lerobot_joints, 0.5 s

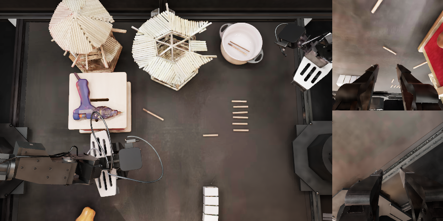R joints -64 -17 42 -1 65 -23, 215 -370 106, -2 -2 -100, 76 -65 -1, 25. L joints -6 -2 40 19 28 -29, -3 98 73, 8 -45 -89, 99 17 0, 31. Camera -2 -3 871, 16 -1 -99, -1 -100 1
{"right_j1.pos": -63.6, "right_j2.pos": -17.2, "right_j3.pos": 42.2, "right_j4.pos": -1.2, "right_j5.pos": 64.7, "right_j6.pos": -23.3, "right_grip.pos": 43, "left_j1.pos": -5.5, "left_j2.pos": -2.4, "left_j3.pos": 40.4, "left_j4.pos": 19.2, "left_j5.pos": 28.3, "left_j6.pos": -28.7, "left_grip.pos": 54}

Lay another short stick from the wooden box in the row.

{"right_j1.pos": -63.6, "right_j2.pos": -17.2, "right_j3.pos": 42.2, "right_j4.pos": -1.2, "right_j5.pos": 64.7, "right_j6.pos": -23.3, "right_grip.pos": 44, "left_j1.pos": -12.4, "left_j2.pos": -11.0, "left_j3.pos": 51.3, "left_j4.pos": 24.4, "left_j5.pos": 31.1, "left_j6.pos": -42.1, "left_grip.pos": 54}
